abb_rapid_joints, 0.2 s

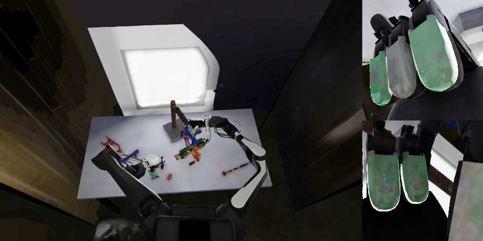R joints -16 -85 101 65 -34 -67, 464 28 183, -44 88 15, -76 -46 46, 17, tips 45 98 72, 49 54 77, 24 79 11, 36 79 -5, 51 78 -21. L joints 77 -48 47 -6 -50 50, 274 195 34, -29 -59 -76, 94 -33 -11, 53, tips 19 -115 69, 21 -35 73, 16 -78 7, 32 -76 -5, 50 -74 -17. Camera -192 45 1306, 56 2 -83, 3 -100 0
T_ROB_R: MoveAbsJ [-16.3,-84.6,100.6,64.7,-33.7,-67.4], vmax, fine, tool0;
T_ROB_R: g_MoveTo 17.4;
T_ROB_R: Set_thumb [44.9,97.8,72.1];
T_ROB_R: Set_index [49.2,54.0,76.8];
T_ROB_R: Set_middle [24.3,78.9,10.7];
T_ROB_R: Set_ring [36.1,79.1,-5.5];
T_ROB_R: Set_little [50.8,77.7,-20.7];
T_ROB_L: MoveAbsJ [76.5,-48.2,47.3,-6.4,-50.0,50.2], vmax, fine, tool0;
T_ROB_L: g_MoveTo 52.7;
T_ROB_L: Set_thumb [19.3,-115.2,69.4];
T_ROB_L: Set_index [20.8,-34.9,73.1];
T_ROB_L: Set_middle [15.9,-77.6,7.0];
T_ROB_L: Set_ring [32.4,-76.4,-5.2];
T_ROB_L: Set_little [49.5,-74.3,-17.5];

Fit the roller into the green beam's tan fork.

T_ROB_R: g_MoveTo 0.0;
T_ROB_R: Set_thumb [44.9,98.1,72.2];
T_ROB_R: Set_index [49.2,53.7,76.9];
T_ROB_L: MoveAbsJ [79.6,-49.2,47.3,-5.4,-54.6,52.6], vmax, fine, tool0;
T_ROB_L: g_MoveTo 58.5;
T_ROB_L: Set_thumb [19.3,-115.0,69.4];
T_ROB_L: Set_index [20.8,-35.1,73.1];
